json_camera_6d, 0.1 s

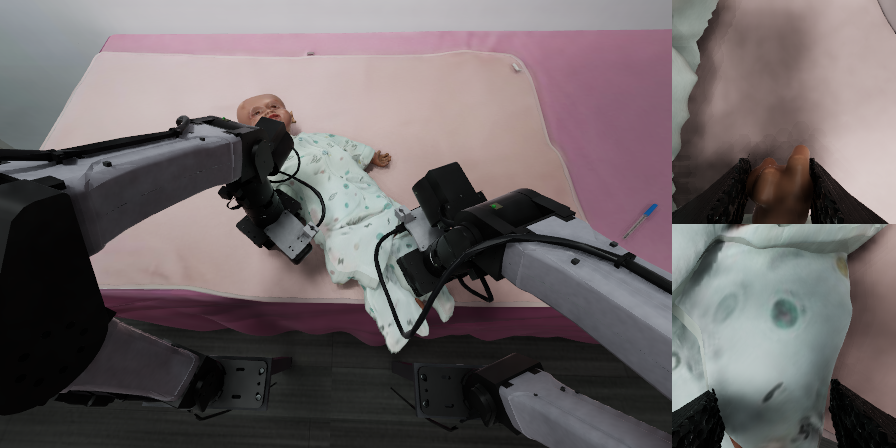R 157 86 509, -4 35 94, 90 -40 19, 60. L -104 32 554, 15 54 83, -66 68 -33, 36. Camera 552, -2 -41 -91
{"right": {"position": [0.157, 0.086, 0.509], "rotation": [-0.438, -0.849, 0.294, 0.898, -0.399, 0.186], "gripper": 0.060}, "left": {"position": [-0.104, 0.032, 0.554], "rotation": [0.736, 0.500, -0.457, -0.661, 0.675, -0.326], "gripper": 0.036}}

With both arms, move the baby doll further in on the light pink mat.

{"right": {"position": [0.156, 0.083, 0.509], "rotation": [-0.436, -0.854, 0.285, 0.899, -0.399, 0.179], "gripper": 0.020}, "left": {"position": [-0.104, 0.026, 0.550], "rotation": [0.732, 0.518, -0.443, -0.666, 0.681, -0.304], "gripper": 0.000}}
